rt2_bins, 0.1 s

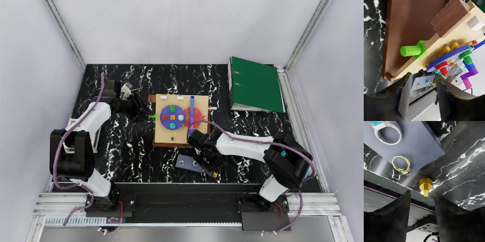R 124 -115 37, 1 1 -100, 63 -77 0, 36. L 344 164 143, 40 -60 -69, 22 -67 71, 37. Camera -178 10 968, 51 1 -86, 0 -100 -1

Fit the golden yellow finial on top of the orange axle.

0 128 128 128 128 128 128 149 128 128 128 128 128 128 145
